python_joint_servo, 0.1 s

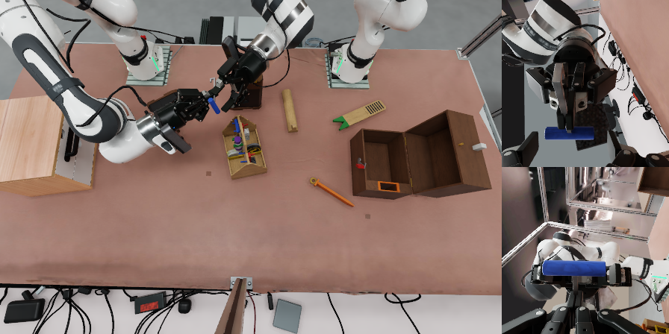R joints -26 35 52 -110 72 94 -49, 429 -85 401, -48 86 18, 5 23 -97, 5. L joints -34 8 -21 -118 146 146 -48, 460 -65 403, 78 -61 -12, 3 23 -97, 78. Camera 836 32 936, -32 -1 -95, -2 100 0
right.servo_j([-0.455, 0.603, 0.909, -1.924, 1.254, 1.645, -0.861])
right.gripper.move(0.005)
left.servo_j([-0.600, 0.132, -0.369, -2.061, 2.550, 2.550, -0.845])
left.gripper.move(0.078)

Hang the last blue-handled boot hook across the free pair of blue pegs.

right.gripper.move(0.000)
left.servo_j([-0.608, -0.019, -0.377, -2.214, 2.516, 2.537, -0.873])
left.gripper.move(0.077)
